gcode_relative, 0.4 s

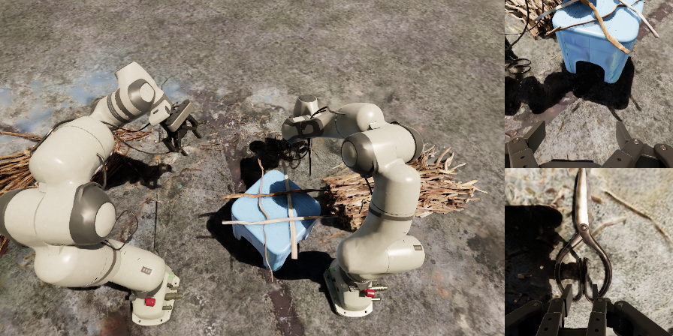R 567 -225 59, -10 3 -99, -30 -95 0, 29. L 421 208 351, -27 -47 -84, -87 50 1, 88. Camera -192 13 1213, 51 -2 -86, -4 -100 1

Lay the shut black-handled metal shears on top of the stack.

T1 G91 G1 X0.7 Y0.8 Z-1.0
T2 G91 G1 X0.6 Y-0.1 Z0.1
